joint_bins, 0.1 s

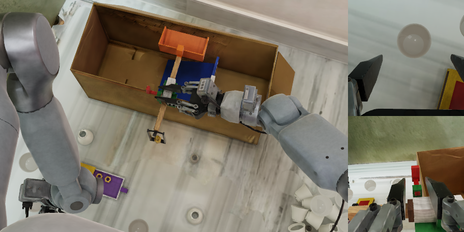R joints -10 67 -69 56 63 31 -47, 445 125 260, -4 98 -18, 100 3 -4, 27. L joints -11 -70 138 -105 73 -34 37, 114 366 81, -15 48 -86, 96 28 -1, 83. Camera 110 -14 1211, 29 9 -95, 30 -95 0

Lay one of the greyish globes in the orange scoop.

128 127 128 129 128 128 128 71 128 128 128 128 128 128 128 211
